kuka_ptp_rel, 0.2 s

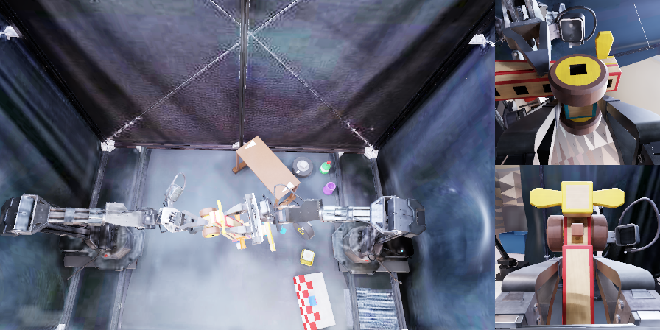R joints -10 -1 31 150 43 -154, 7 50 329, -19 97 15, 98 19 1, 31. L joints 7 -31 57 17 -41 -101, -6 94 356, -9 -97 23, -6 24 97, 38. Camera -228 6 1245, 42 -3 -91, 1 -100 3

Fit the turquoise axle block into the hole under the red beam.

R: PTP_REL {A1 0.66, A2 0.00, A3 -0.47, A4 -0.47, A5 0.15, A6 0.07}
R: GRIP(17.7)
L: PTP_REL {A1 0.68, A2 0.07, A3 -0.16, A4 0.75, A5 0.27, A6 -0.96}
L: GRIP(57.2)
